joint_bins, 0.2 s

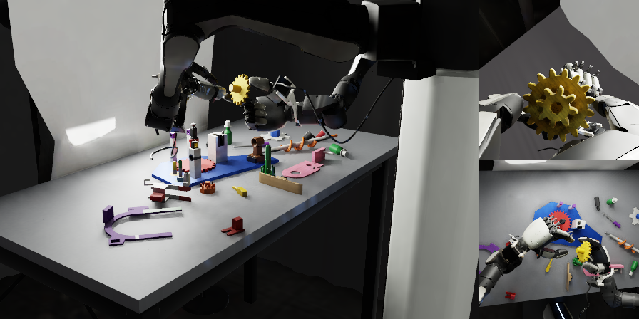R joints -46 -79 47 52 74 8, 394 17 224, 31 76 57, 86 4 -52, 74, tips -9 -121 81, -8 -21 89, -23 -74 14, -41 -74 7, -58 -73 -5. L joints 45 -61 73 13 -66 -3, 417 77 242, -32 -94 -12, 83 -34 44, 30, tips 13 -99 78, 13 -44 78, 18 -72 14, 35 -73 4, 53 -71 -3. Camera -527 1046 492, 64 -71 -31, -74 -67 0

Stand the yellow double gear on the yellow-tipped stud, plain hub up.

128 128 128 128 128 128 77 128 128 128 128 128 128 128 128 128 128 128 128 128 128 128 128 128 128 128 128 128 98 128 128 128 128 128 128 128 128 128 128 128 128 128 128 128
